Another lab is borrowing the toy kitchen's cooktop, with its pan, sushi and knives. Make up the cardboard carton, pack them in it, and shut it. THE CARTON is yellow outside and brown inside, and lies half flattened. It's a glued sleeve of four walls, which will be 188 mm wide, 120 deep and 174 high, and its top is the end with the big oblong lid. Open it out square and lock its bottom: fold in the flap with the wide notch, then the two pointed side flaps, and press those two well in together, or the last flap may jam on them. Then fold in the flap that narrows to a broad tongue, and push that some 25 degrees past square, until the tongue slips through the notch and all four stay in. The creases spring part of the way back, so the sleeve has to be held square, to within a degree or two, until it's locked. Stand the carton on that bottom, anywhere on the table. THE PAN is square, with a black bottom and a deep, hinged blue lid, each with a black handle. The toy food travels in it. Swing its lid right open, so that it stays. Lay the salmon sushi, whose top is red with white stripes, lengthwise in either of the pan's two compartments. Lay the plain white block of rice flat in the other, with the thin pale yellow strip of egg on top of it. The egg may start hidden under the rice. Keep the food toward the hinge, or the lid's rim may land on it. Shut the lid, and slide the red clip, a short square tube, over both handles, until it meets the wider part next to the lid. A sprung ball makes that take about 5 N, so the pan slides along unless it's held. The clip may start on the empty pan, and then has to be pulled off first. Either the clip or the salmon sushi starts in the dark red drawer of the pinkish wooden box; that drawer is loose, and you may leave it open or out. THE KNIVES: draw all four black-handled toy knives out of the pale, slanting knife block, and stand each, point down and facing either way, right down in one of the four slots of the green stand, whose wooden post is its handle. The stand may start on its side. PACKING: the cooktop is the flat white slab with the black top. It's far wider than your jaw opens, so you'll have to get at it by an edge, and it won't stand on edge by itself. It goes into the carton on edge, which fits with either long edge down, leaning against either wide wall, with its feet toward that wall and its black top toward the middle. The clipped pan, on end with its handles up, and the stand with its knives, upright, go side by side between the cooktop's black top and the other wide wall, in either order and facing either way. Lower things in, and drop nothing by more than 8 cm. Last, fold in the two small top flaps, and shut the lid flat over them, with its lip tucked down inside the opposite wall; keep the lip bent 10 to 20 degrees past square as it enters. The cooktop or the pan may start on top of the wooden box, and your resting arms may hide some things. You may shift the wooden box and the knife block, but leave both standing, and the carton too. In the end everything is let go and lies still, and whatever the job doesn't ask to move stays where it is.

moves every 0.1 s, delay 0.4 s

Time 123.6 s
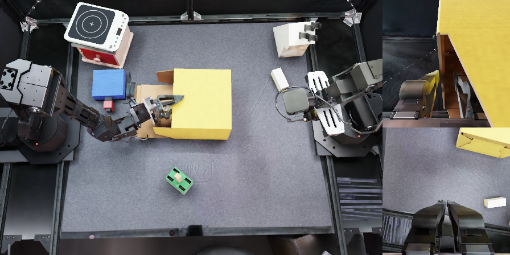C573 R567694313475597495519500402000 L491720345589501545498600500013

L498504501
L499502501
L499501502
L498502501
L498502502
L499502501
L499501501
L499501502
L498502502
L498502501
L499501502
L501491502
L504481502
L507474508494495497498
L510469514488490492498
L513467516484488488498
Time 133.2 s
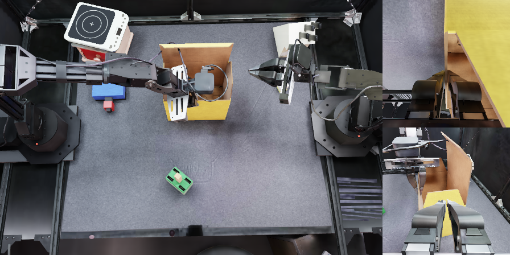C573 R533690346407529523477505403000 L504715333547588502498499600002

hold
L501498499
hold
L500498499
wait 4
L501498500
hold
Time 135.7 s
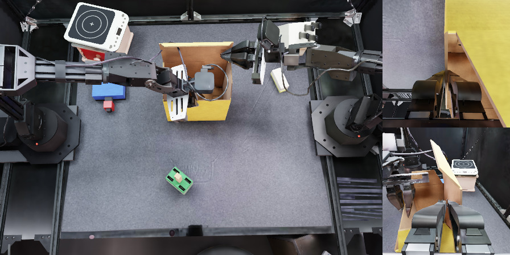C573 R515688359405526516483498402000 L504714332547588501497500600002

R516489490
R520492491
R520496496
R515497500
R513497501 L501500500501500500528
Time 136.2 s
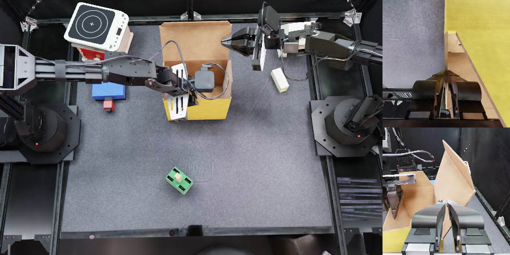C573 R516687366405526517483500402000 L504714333547588502497500600002

R512497502 L500500500501500500528
R512497501 L500500498500499500520
R512499501
R511497501
R511498502
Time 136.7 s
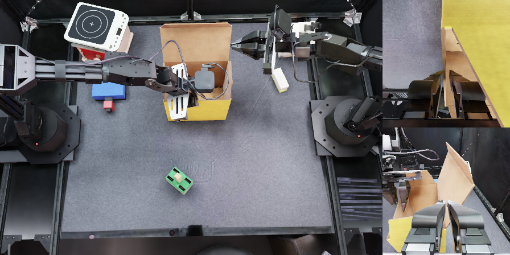C573 R522687363405525516483500401000 L504713333547588502498499600017

R510498502
R507498502
R504500502
R503499502
R503499502
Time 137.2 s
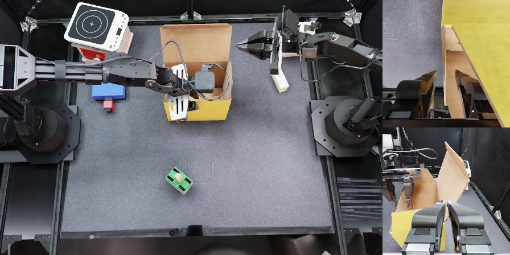C573 R526686363405525516483500401000 L504713333547588502497499600029

R502498502
R502498503
R502499503
R502499502
hold
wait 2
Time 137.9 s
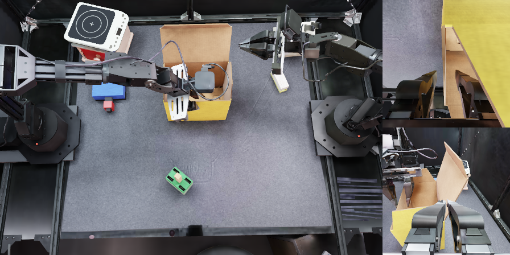C573 R527686363405525517483500401000 L504713333547588503497499600029

hold
R511503504500508500514 L500490500500501498500
R523506507500516500507 L501478500501501495500
R532507508500520500505 L501470501501500493500
R534508507499521499500 L501468502502500492500
R536510508497521498500 L501465494501504491505
R537510507495521497500 L502464486501507490505
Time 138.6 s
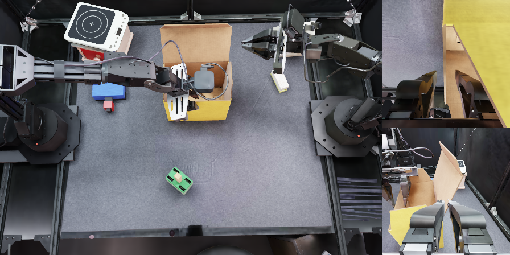C573 R530686365406525523476499403006 L504712333549587503497499600029

R533510507495518497506 L501476473501512493507
R528509505494515497506 L499489464501514496505
R525508505495513497500 L497500459501515499500
R523507504494512497500 L495505459500515500505
R522507505494512496500 L492509460500516500505
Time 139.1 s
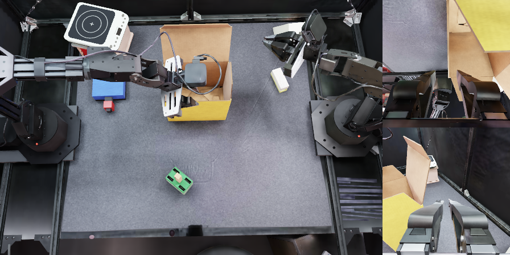C573 R546689370419527552446496416007 L504697330559581501501497600034

R522508505494511496500 L491510460500515500500
R513504503496507497500 L495508474500510500500
R511502502496506497507 L489508476500510501500
R513501503495507496507 L484509474501511501500
R515500504494509496500 L479511468500513501500
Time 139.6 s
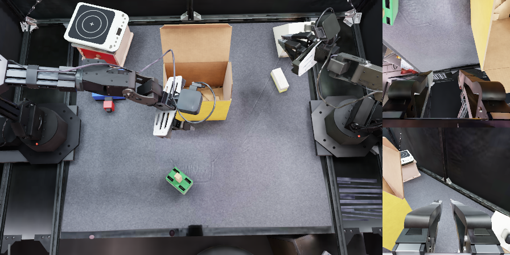C573 R558692374433536565428490431012 L502697312560580488524496597042

R509497503496506497500 L484509473500511501500
R509496504496506497500 L482510477500510501500
R510496504495507497500 L478512477500511501500
R513497505494509496500 L473513472500513501500
R509496505496506497500 L480511478500510501500
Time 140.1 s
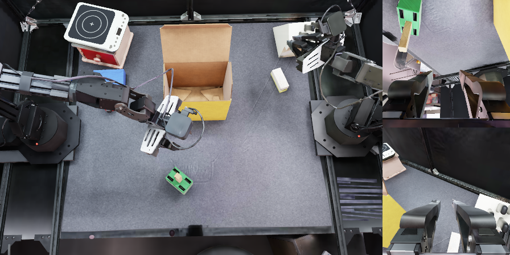C573 R565696376444546569419488443018 L495700299556580479540496591042

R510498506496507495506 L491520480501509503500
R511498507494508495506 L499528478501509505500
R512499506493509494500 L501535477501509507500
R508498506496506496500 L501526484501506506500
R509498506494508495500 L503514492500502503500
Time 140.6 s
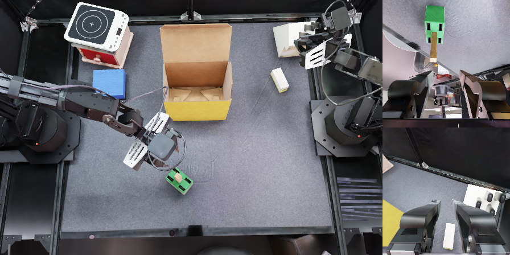C573 R571697377455555570412487454019 L486704288552580470554496584042

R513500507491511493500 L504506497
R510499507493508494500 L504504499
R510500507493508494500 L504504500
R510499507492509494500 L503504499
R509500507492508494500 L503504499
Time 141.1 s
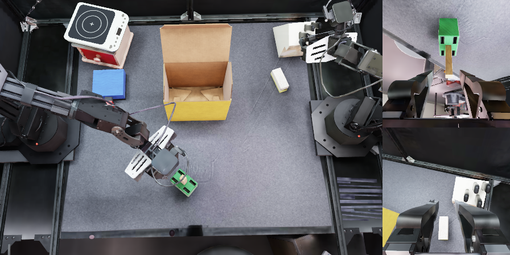C573 R577699378468565569406488468024 L485712282544583467561499579042

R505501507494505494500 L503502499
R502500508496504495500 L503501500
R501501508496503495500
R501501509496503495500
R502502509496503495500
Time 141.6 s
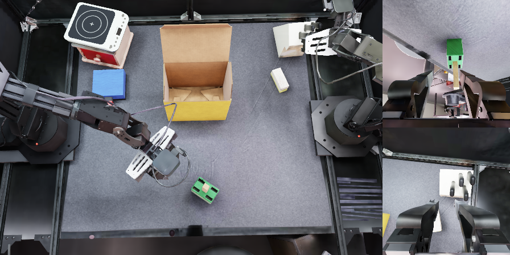C573 R582701379483577562402493483024 L486713281544584467561499579042

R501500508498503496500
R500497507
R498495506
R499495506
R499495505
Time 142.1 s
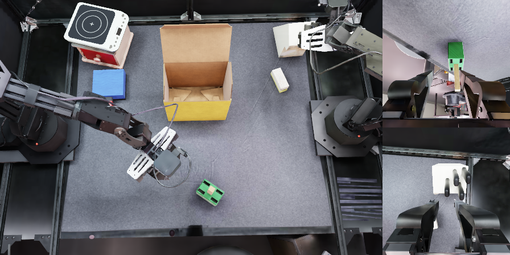C573 R584704381493582556401498490024 L486713281543584466562499579042

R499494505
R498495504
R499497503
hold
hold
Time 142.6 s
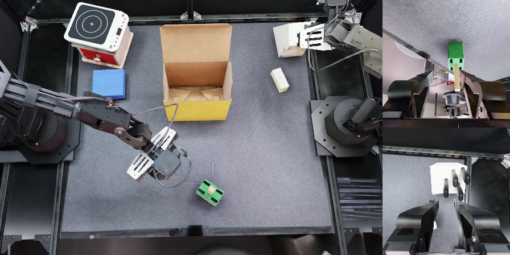C573 R584704382494583556400500491024 L486713281544584466562499579042

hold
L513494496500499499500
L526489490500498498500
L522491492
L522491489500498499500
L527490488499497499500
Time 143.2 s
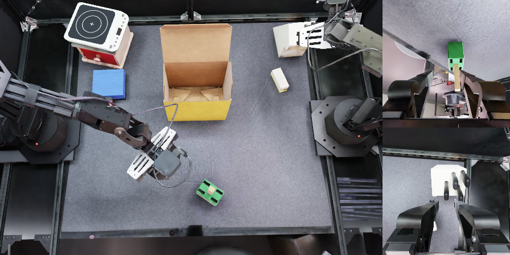C573 R584704383495582557400500491024 L487713281544583467562499579042

L530489486499497498500
L522491489
L516499489500499500500
L512506490
L511508490500500502500
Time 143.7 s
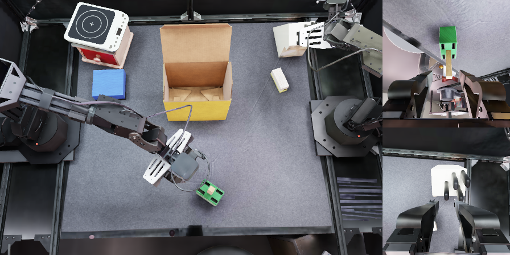C573 R583704383494582557400500490024 L499709278547582468558498581042

L509506491
L508504492500499501500
L506504492
L505503492500500501500
L504502493
